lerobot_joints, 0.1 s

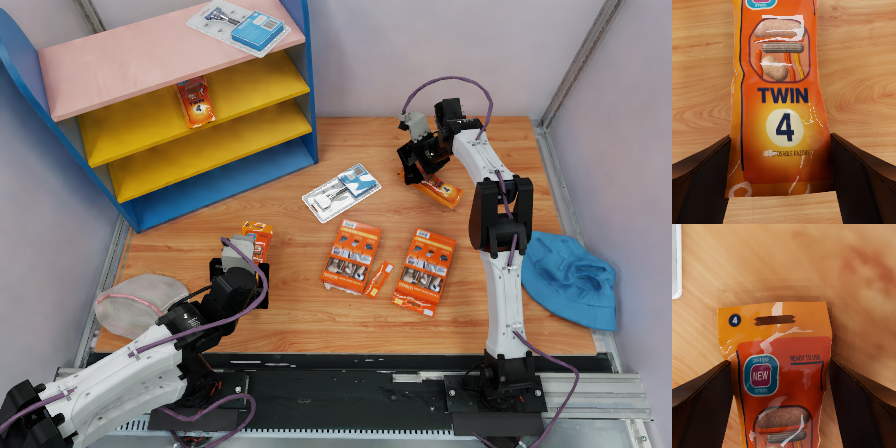R joints 6 145 127 -47 -24 -30, 551 -185 31, 34 45 -83, 69 -71 -11, 69. L joints -44 40 18 -18 -32 -23, 213 212 90, 83 -6 -55, -9 -100 -2, 66. Camera -159 0 965, 51 2 -86, 1 -100 -2
{"right_j1.pos": 6.4, "right_j2.pos": 144.7, "right_j3.pos": 127.4, "right_j4.pos": -47.2, "right_j5.pos": -24.0, "right_j6.pos": -30.1, "right_grip.pos": 77, "left_j1.pos": -44.1, "left_j2.pos": 40.1, "left_j3.pos": 18.5, "left_j4.pos": -18.2, "left_j5.pos": -32.4, "left_j6.pos": -22.8, "left_grip.pos": 73}

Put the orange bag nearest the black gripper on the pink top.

{"right_j1.pos": 9.1, "right_j2.pos": 133.9, "right_j3.pos": 120.7, "right_j4.pos": -43.4, "right_j5.pos": -19.9, "right_j6.pos": -19.4, "right_grip.pos": 31, "left_j1.pos": -34.8, "left_j2.pos": 39.4, "left_j3.pos": 25.1, "left_j4.pos": -20.8, "left_j5.pos": -30.7, "left_j6.pos": -20.7, "left_grip.pos": 27}
